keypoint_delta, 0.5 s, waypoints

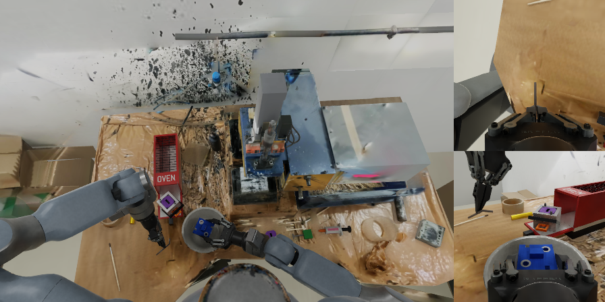R -76 1118 274, -85 40 34, 38 1 93, 60. L -208 1071 203, 23 89 -39, -29 44 85, 4. Camera 1187, 0 88 47, 100 -1 0

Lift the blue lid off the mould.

R500500500516501539484500461 L468561456370495518378513527
